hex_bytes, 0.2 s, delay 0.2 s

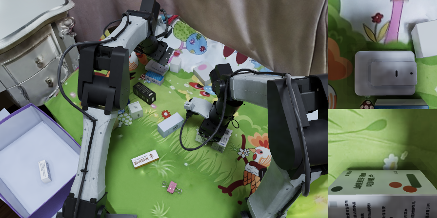R 145 665 405, -15 99 7, 46 1 89, 60. L -30 608 693, 15 88 44, 86 10 -50, 95. Camera 698, 0 80 60, 100 0 0

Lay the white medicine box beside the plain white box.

8008008008008008000EA7E6805886800800800086
